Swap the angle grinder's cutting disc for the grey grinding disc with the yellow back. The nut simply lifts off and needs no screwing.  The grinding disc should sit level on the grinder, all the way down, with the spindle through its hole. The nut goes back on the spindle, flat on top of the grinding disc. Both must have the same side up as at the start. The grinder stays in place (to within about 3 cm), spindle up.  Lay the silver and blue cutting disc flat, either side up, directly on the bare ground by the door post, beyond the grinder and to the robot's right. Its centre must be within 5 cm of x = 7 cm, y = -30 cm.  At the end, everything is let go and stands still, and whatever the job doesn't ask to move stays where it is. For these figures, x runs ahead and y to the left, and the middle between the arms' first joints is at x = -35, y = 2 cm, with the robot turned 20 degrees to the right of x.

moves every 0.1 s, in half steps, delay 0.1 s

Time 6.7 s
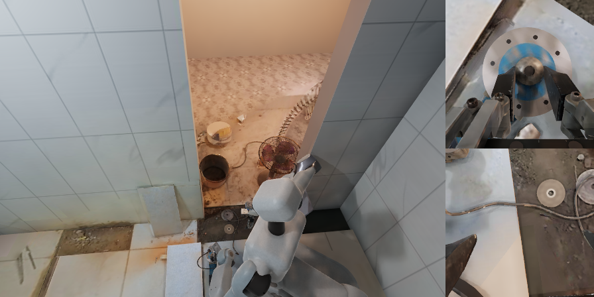C546 R541883436462593499501501600101e637772477 L483917396471590534578501563027e489826285

L500492500
Re486490511 L499488503
Re485488514 L499484503
L498482504e483490504
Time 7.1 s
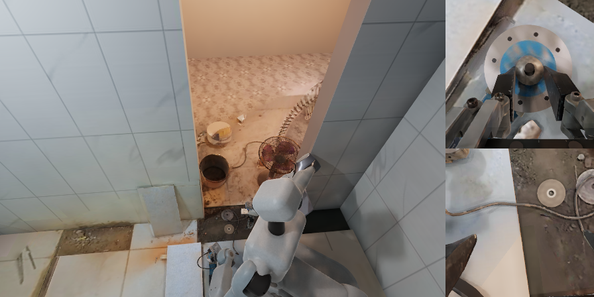C546 R541883436462593499501501600101e637773478 L484916395471590533578502563027e489826285

R480508484501502502500 L498480504e480490506
R459516469501506502500 L498480504
R446520456499510503500e486622464 L499472498
R441520460500510504500e455598486 L499466491
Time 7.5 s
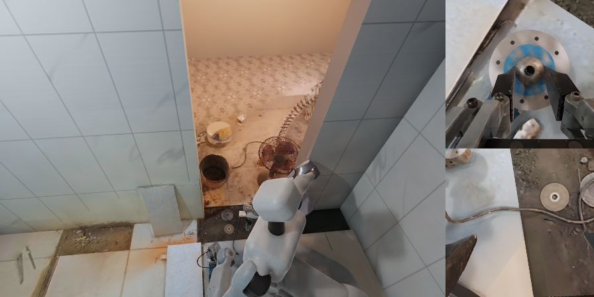C546 R536885432462592501504500600101e637785474 L483913395471590533578502563027e486824285

R441520457499508503500 L495460489
R461514473 L496472498
R463514472499504503500 L493482474e485474476
R452520466502508503500e453568478 L489488445e484458453
